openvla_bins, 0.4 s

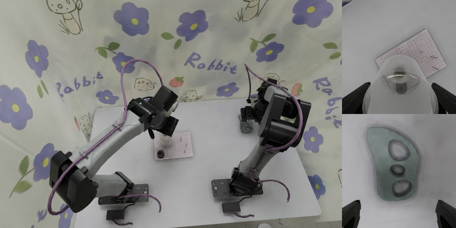R 382 37 950, 1 49 87, 100 6 -5, 75. L -25 40 785, 18 17 97, 89 38 -24, 62. Camera 898, -1 -52 -86

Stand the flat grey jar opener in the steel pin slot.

128 128 128 127 128 128 213 128 128 128 128 128 128 170
